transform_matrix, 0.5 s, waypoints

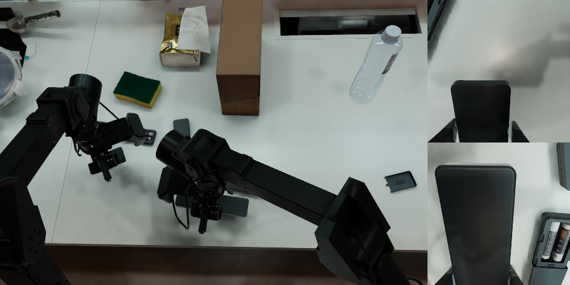R 247 61 52, -1 -1 -100, 99 -15 -1, 38. L 342 300 57, 1 0 -100, -91 -41 -1, 37. Camera -1 4 864, 43 7 -90, 3 -100 -6
right matrix: 0.152 0.988 -0.010 0.247 0.988 -0.152 -0.009 0.061 -0.011 -0.008 -1.000 0.052; gripper: 0.038
left matrix: 0.405 -0.914 0.015 0.342 -0.914 -0.405 0.002 0.300 0.004 -0.014 -1.000 0.057; gripper: 0.037

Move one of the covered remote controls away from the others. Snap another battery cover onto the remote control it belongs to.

right matrix: -0.119 0.993 -0.019 0.350 0.993 0.119 -0.027 -0.071 -0.025 -0.023 -0.999 0.054; gripper: 0.027
left matrix: 0.999 0.036 -0.014 0.326 0.036 -0.999 -0.002 0.177 -0.014 0.001 -1.000 0.072; gripper: 0.026
